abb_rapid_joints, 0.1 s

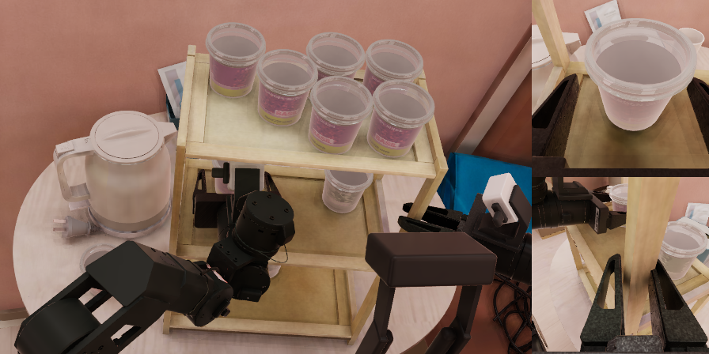R joints 37 59 -34 -21 17 -5, 215 -117 325, 58 80 -13, 81 -59 0, 21. L joints -52 96 -44 -38 48 -13, 346 84 250, 98 -6 -21, -6 -100 0, 86. Camera -250 218 954, 64 -19 -75, -14 -98 13
T_ROB_R: MoveAbsJ [37.0,58.8,-33.6,-20.9,17.4,-5.1], vmax, fine, tool0;
T_ROB_R: g_MoveTo 21.1;
T_ROB_L: MoveAbsJ [-52.4,95.9,-44.3,-37.9,48.0,-13.0], vmax, fine, tool0;
T_ROB_L: g_MoveTo 86.3;

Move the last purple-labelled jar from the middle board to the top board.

T_ROB_R: g_MoveTo 12.2;
T_ROB_L: MoveAbsJ [-50.8,96.9,-45.3,-38.4,46.4,-12.5], vmax, fine, tool0;
T_ROB_L: g_MoveTo 71.9;
